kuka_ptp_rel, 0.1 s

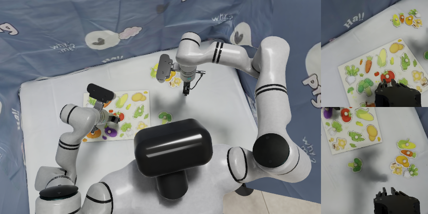R joints 66 85 -136 -79 -103 -89 172, 323 -171 85, -4 -9 -99, 91 -40 0, 22. L joints -19 -113 101 113 150 104 -179, 289 162 53, 19 -15 -97, -60 -80 1, 22. Camera 39 17 950, 26 -7 -96, -24 -97 0

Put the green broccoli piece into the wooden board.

R: PTP_REL {A1 -0.28, A2 -0.26, A3 0.43, A4 1.19, A5 0.31, A6 0.02, A7 0.73}
L: PTP_REL {A1 -2.42, A2 -1.69, A3 1.25, A4 -1.06, A5 1.14, A6 1.48, A7 -1.58}
L: GRIP(22.3)
